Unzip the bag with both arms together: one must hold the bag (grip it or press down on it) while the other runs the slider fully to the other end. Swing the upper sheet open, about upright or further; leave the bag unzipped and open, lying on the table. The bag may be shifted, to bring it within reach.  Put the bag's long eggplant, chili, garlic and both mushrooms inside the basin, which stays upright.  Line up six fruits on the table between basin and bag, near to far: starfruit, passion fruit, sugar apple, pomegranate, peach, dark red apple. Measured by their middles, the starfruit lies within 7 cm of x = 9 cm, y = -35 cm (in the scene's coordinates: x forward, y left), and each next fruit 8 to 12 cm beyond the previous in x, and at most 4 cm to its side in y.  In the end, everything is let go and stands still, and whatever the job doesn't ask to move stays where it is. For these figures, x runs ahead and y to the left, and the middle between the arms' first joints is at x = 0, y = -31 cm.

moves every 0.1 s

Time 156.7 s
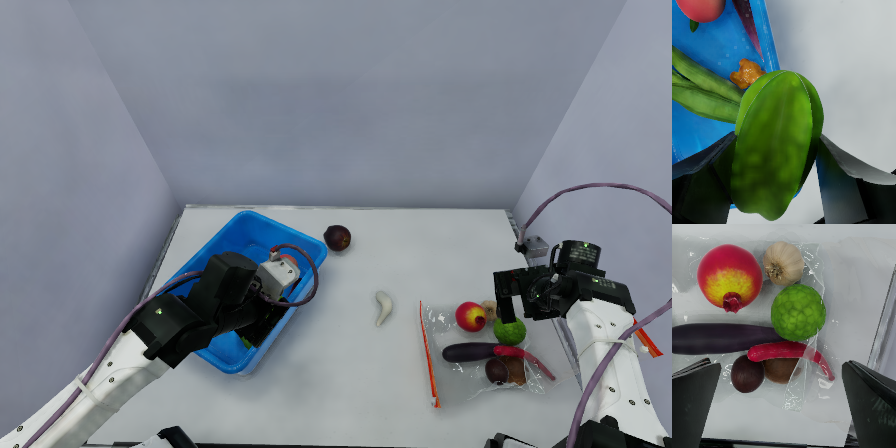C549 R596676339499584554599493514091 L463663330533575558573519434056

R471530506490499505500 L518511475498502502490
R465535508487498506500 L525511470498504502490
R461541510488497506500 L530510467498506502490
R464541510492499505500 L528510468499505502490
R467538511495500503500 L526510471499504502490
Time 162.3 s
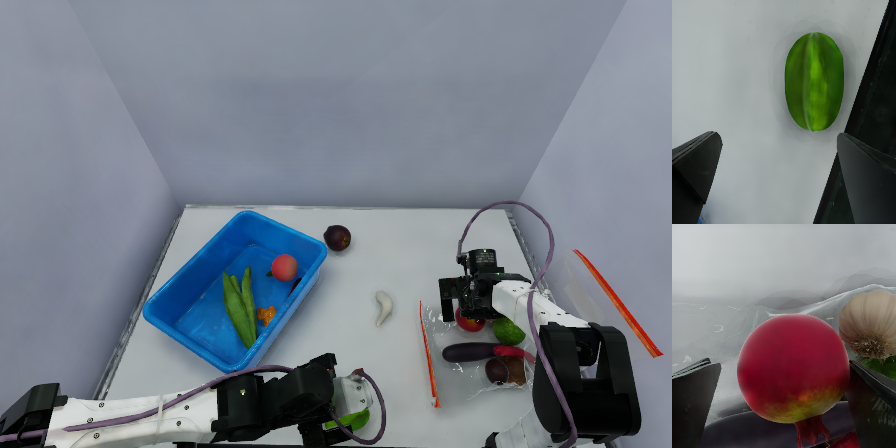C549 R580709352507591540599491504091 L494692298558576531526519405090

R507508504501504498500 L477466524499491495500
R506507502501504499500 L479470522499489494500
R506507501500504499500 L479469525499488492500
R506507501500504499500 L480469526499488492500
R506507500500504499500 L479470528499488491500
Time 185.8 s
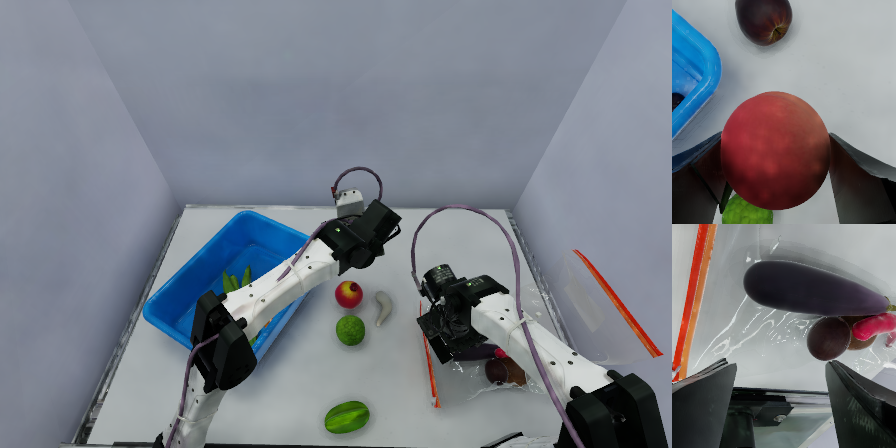C549 R568694323518597517589476539067 L508670378490563577597488522072

R548500480491511494500 L503534508498484505490
R548504480492507495500 L496540507497486506490
R550507480493504495500 L490540508498486506490
R537502485496502496500 L486540513499487506490
R521497492499499497500 L483541515500487505490
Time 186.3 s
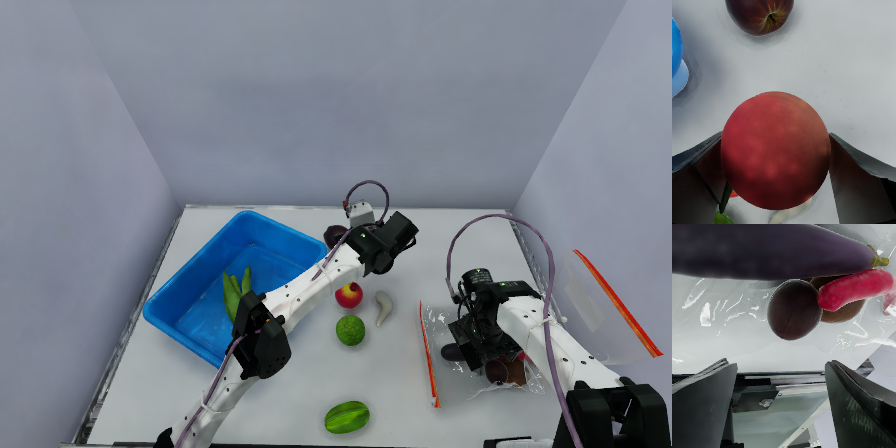C549 R583698317522597506592477531066 L513685382480565574594490534072

R509494497500498497500 L481537515500489505490
R506494497 L478533516501490505490
R505495496 L476531520502490504490
R505495495 L475529520502491504490
R505495495 L475532517501493505490
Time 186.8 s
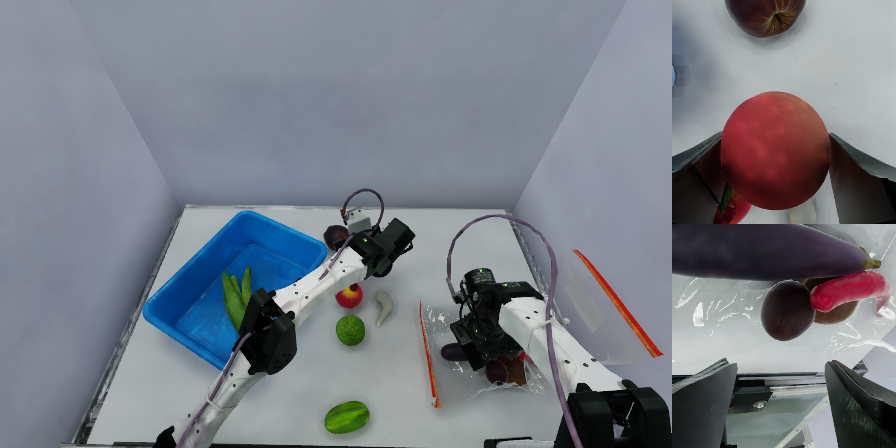C549 R584697318523597508591476533066 L512695387476564573591489540072

R504496496 L476534514499494506490
R503497496 L477533512499495506490
R502499497 L479530513500496506490
R501499498 L478530512499497506490
L477531512499497506490
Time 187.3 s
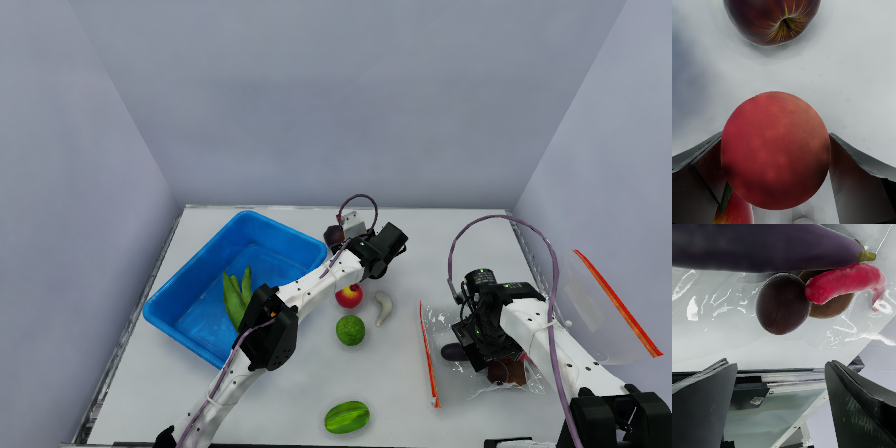C549 R585696317525597507591474533066 L510702391474564573590488543072

L477532511498498507490
L478528508498498507490
L481523504497498507490
L482517501497498507516
L483514500497499507516
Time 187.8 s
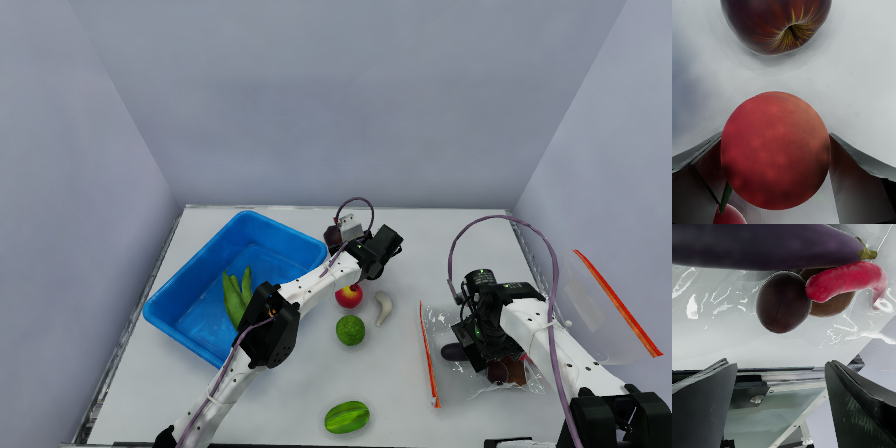C549 R585696317525597507591474533066 L508707393474563573589488543079

L483513500497499507515
L483512500497499507500
L484504495497498506500
L488497493498498505500
L493490490498499504500
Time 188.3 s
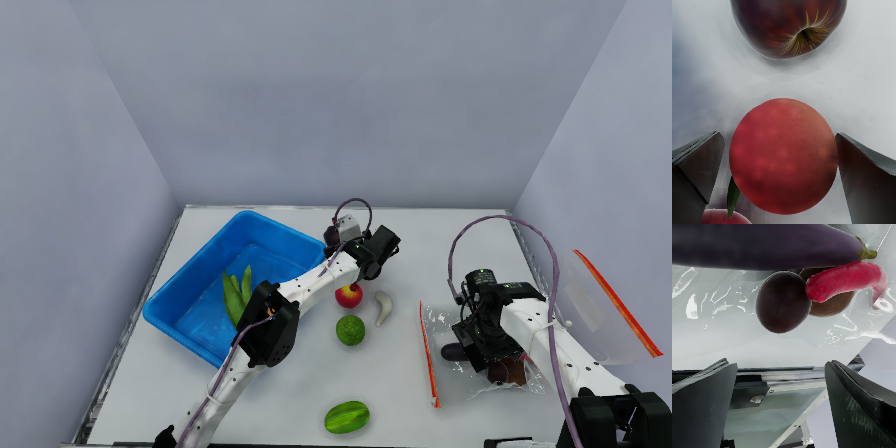C549 R585696317525597507591474533066 L506709394471564572590491544087

L495488490499499503500
L497485490
L499481490
L500478490
L501475490
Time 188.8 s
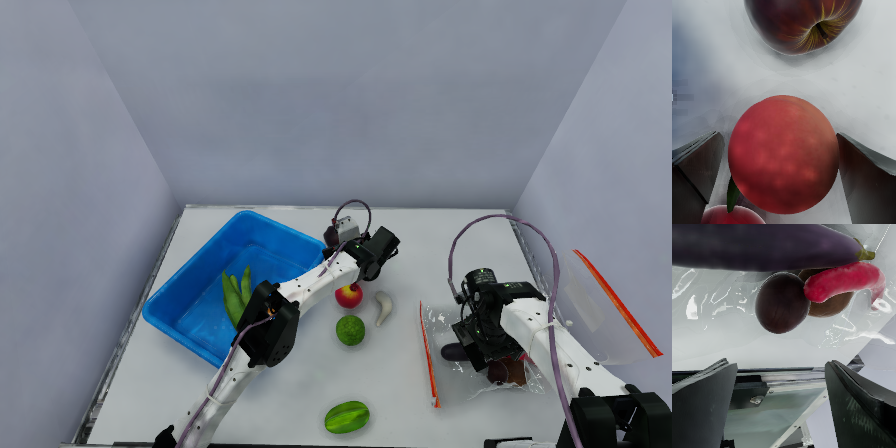C549 R585696317525597507591474533066 L504709392469565570590495544087

L502471491
L503468492503499499500
L504467493504499498500
L506466495504499497500
L507466496505499496500
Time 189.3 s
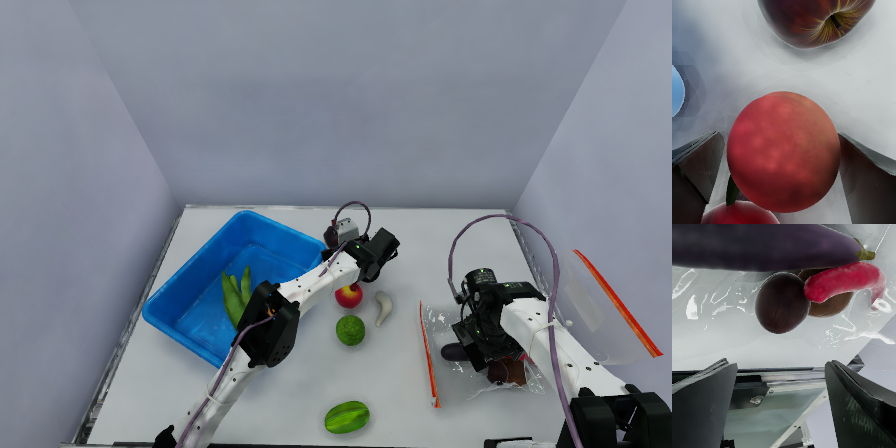C549 R585696317525597507591474533066 L502710390467565568590499544087

L507466497505499496500
L508466498506499496500
L508466498506499496500
L508467499506499496500
L506472500505499496500
